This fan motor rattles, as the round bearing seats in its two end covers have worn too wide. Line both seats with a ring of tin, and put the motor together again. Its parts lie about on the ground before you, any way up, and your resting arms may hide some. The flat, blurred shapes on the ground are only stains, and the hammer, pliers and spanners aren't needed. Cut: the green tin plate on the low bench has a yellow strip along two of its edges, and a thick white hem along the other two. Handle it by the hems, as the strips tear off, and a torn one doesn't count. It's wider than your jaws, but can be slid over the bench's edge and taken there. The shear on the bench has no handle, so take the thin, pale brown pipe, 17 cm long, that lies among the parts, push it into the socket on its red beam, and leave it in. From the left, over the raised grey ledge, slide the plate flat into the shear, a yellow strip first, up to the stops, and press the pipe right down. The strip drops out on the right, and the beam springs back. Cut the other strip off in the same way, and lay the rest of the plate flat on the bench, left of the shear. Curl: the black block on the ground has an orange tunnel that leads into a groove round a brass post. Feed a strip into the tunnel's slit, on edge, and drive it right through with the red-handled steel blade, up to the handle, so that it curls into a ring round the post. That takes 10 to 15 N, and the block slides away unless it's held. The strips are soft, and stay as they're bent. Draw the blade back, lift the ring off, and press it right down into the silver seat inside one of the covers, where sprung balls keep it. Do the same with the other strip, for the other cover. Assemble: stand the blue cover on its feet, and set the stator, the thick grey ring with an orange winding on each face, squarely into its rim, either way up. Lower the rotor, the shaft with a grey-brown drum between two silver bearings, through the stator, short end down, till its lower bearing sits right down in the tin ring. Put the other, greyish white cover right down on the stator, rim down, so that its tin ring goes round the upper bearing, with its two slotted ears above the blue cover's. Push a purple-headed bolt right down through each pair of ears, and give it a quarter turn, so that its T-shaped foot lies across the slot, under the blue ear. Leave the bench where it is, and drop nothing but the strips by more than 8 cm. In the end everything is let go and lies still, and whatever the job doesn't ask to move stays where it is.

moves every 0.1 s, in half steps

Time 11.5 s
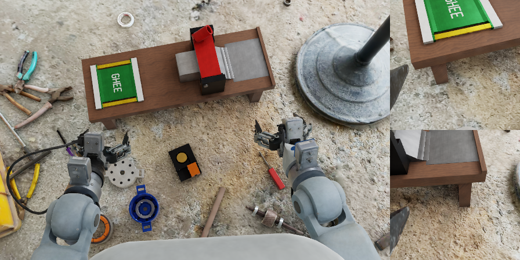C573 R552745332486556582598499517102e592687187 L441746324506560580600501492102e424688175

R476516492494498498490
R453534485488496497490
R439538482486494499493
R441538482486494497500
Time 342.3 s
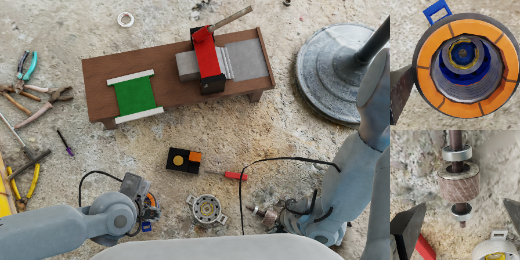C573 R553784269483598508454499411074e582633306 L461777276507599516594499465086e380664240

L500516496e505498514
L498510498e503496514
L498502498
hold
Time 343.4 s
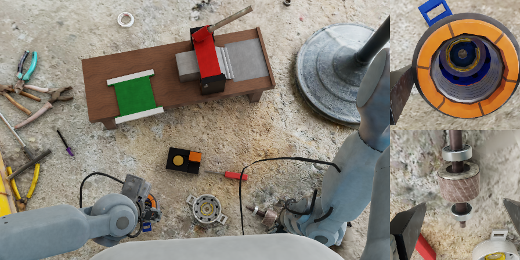C573 R553784269483598508454499411074e582633306 L461781275507599516594499465086e381664242

L500510498e503498514
L498504500
hold
hold
hold
hold
L500502498
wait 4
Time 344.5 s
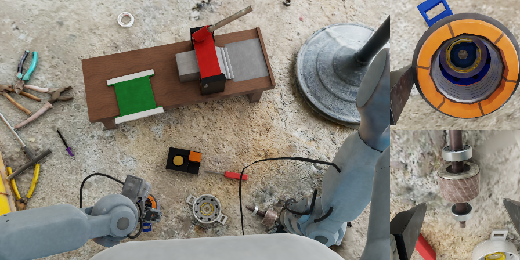C573 R553784269483598508454499411074e582633306 L461782275507599516594499465086e381664243

R500516500 L500502498500498500516
R502532502500498500500 L500500500500498500516
R502542502 L500500500500500500514
R500542504500496500500 L498498500500500500506
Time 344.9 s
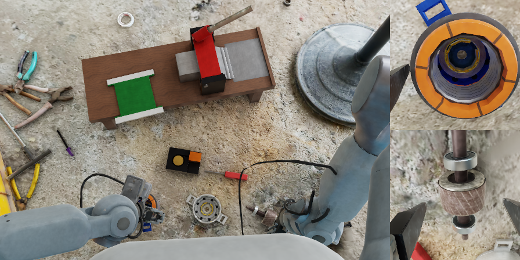C573 R553790270483598508455499411074e581637305 L462782275507598516594499466100e381664243

R498532502e507524490 L498480500
R498520502e513516491 L498466500
R500512500 L502464504e491480509
R498510500 L501468508e493482512
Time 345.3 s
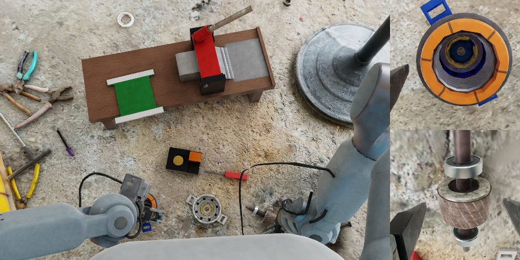C573 R553794270483598508456499410074e582641304 L461777275507599516594498466101e380661244

R500510500 L500474504
R500508500 L500480498
R498506500 L500482500
R498506500 L498484500
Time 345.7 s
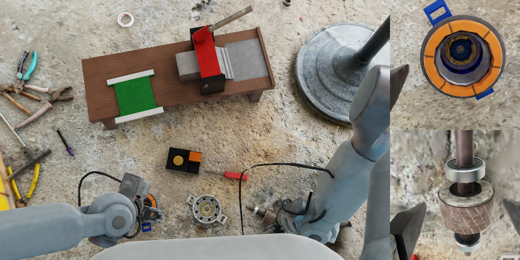C573 R553795270483598508456500410074e582642303 L462773275507599516594498466101e379659244

R498506498 L498482502
R498506498 L498482504
R498504500 L500488506
L499494508e501494510
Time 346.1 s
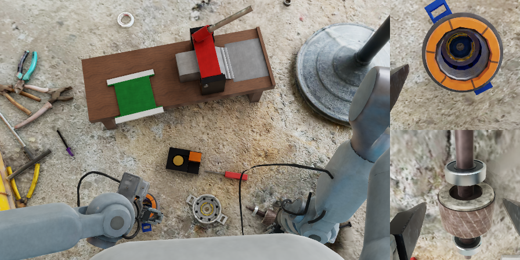C573 R553796270483598508456499410074e582643303 L461771275507599515594498466101e378658244

R498500500500498500460 L499494508e501494510
R498500498500498500460
R498500498500500500460
R500500500500500500460
